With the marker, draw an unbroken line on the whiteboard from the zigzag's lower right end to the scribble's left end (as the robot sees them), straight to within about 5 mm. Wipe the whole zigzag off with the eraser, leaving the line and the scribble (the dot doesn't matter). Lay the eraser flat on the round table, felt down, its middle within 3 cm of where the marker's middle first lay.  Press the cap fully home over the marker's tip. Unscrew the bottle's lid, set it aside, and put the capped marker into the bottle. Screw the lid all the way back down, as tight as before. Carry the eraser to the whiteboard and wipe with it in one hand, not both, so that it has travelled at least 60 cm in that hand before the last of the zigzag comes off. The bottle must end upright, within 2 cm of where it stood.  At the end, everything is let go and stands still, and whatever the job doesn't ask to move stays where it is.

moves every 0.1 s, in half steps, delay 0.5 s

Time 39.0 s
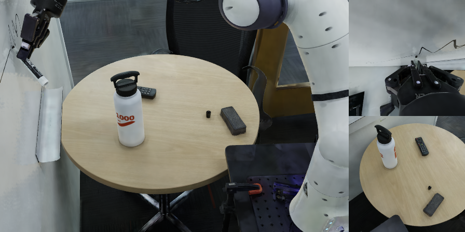C541 R410631452460563434491569572017e541581435

R541490493496496504490
R538490494498496506490
R536490492498494506490
R536490492498494506490
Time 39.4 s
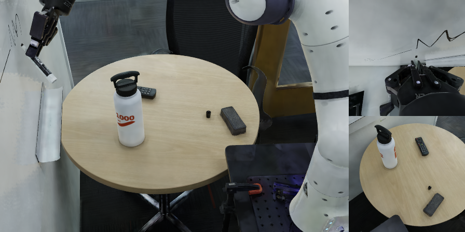C541 R415631453460563434491569572017e543578435

R531490493498496506490
R529490491496496504490
R524490492496496504490
R519490490498496506490
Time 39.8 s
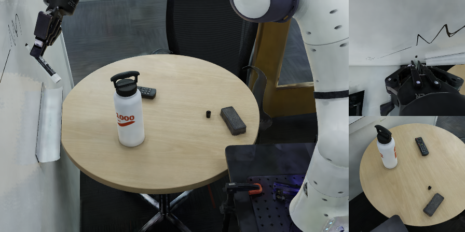C541 R417631453460563434491569572017e545577435

R516490491498496506490
R500500500500500500490
hold
hold
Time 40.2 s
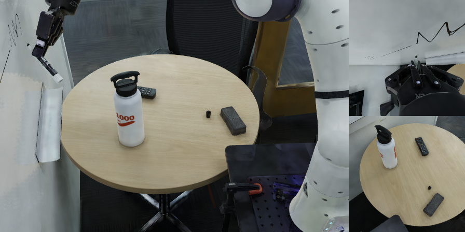C541 R417631453460563434491569572016e545576434

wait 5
R520498502
R540498506501502501490
R575510521507508504490
R608520532513514509490
R640542550521518513490
R664562560526522515490
R680580566528524517490
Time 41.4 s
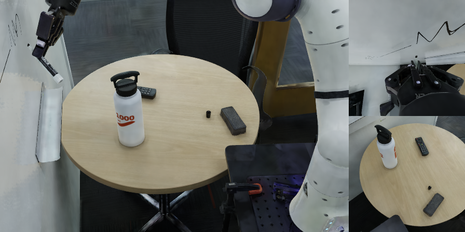C541 R418631454460564434491569572016e547575434

R686590564529526518490
R686592561529526518490
R682590560528526520490
R675588562528526520490
